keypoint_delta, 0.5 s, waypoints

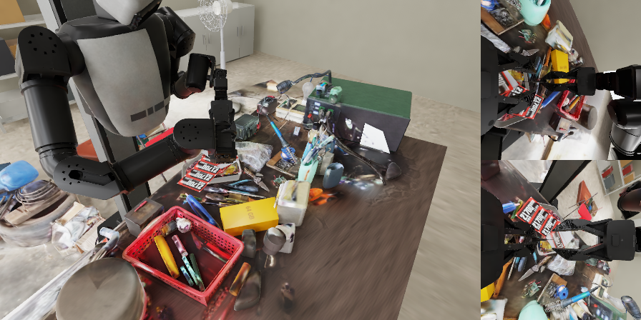R -57 601 769, -4 77 64, 100 -1 7, 10. L -61 565 819, 4 71 -70, -100 0 -6, 44. Camera 733, 0 61 79, 100 -1 0

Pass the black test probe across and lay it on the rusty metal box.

R500500500510500501490500500 L501498502484502501517501503
